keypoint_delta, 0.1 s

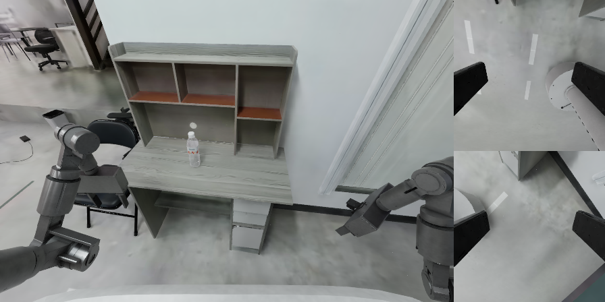R 427 599 342, -2 97 25, 79 -14 60, 94. L -432 592 412, -1 100 -2, 100 1 0, 94. Base. Camera 1096, 0 63 78, 100 0 0

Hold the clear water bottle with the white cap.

L500500500496500500505500500 B509496501
